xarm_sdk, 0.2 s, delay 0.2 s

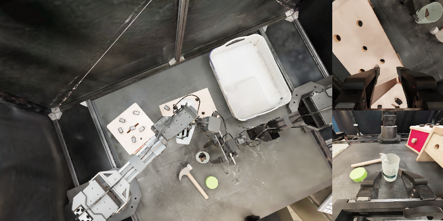R -7 69 38, -2 97 -25, 100 2 0, 46. L 146 112 175, -1 -2 -100, -86 51 0, 31. Camera 77 207 1058, 15 -7 -99, -40 -92 0
right.set_servo_cartesian([-6.5, 68.8, 37.6, -179.6, -75.6, 90.7])
right.set_gripper_position(657)
left.set_servo_cartesian([146.4, 112.1, 175.3, -179.8, -1.3, -120.8])
left.set_gripper_position(439)

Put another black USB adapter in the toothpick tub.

right.set_servo_cartesian([-6.2, 66.7, 34.8, -179.3, -74.6, 90.1])
right.set_gripper_position(10)
left.set_servo_cartesian([183.7, 121.8, 147.2, -180.2, 0.6, -125.2])
left.set_gripper_position(444)
